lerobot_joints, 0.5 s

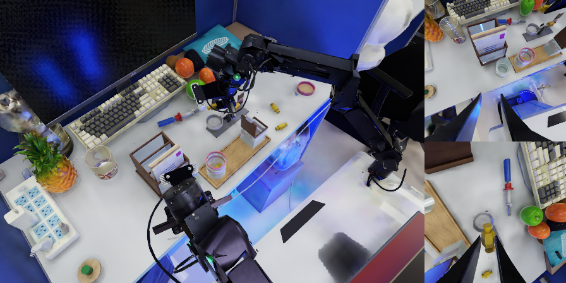R joints 36 136 142 -71 3 -41, 458 9 138, 33 19 -92, 92 -28 28, 20. L joints -2 44 50 -56 7 11, 226 275 186, 61 -16 -78, -25 -97 0, 31. Camera 18 368 766, 44 -35 -83, -62 -78 0
{"right_j1.pos": 35.8, "right_j2.pos": 136.0, "right_j3.pos": 141.8, "right_j4.pos": -71.0, "right_j5.pos": 3.3, "right_j6.pos": -41.1, "right_grip.pos": 23, "left_j1.pos": -2.3, "left_j2.pos": 43.8, "left_j3.pos": 50.4, "left_j4.pos": -56.0, "left_j5.pos": 7.5, "left_j6.pos": 10.6, "left_grip.pos": 36}

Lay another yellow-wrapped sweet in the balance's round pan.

{"right_j1.pos": 35.4, "right_j2.pos": 141.6, "right_j3.pos": 144.8, "right_j4.pos": -73.0, "right_j5.pos": 3.2, "right_j6.pos": -42.5, "right_grip.pos": 8, "left_j1.pos": -1.3, "left_j2.pos": 43.4, "left_j3.pos": 50.0, "left_j4.pos": -55.7, "left_j5.pos": 8.0, "left_j6.pos": 11.3, "left_grip.pos": 37}
